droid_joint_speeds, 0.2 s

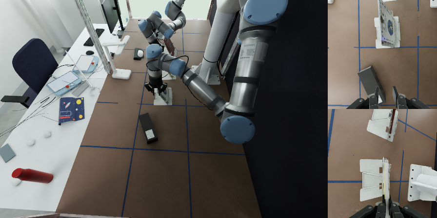R joints 40 -26 78 -128 136 130, 435 -18 211, -45 -6 -89, -89 -8 45, 9. L joints -70 -95 -126 -70 -132 61, 445 518 307, 0 1 -100, -100 3 0, 34. Camera 375 1096 1008, 2 -55 -84, -100 -3 0

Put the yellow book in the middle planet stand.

[0.02, 0.02, -0.02, -0.05, 0.04, -0.05, 0.61, 0.00, 0.00, 0.00, 0.00, 0.00, 0.00, 0.61]
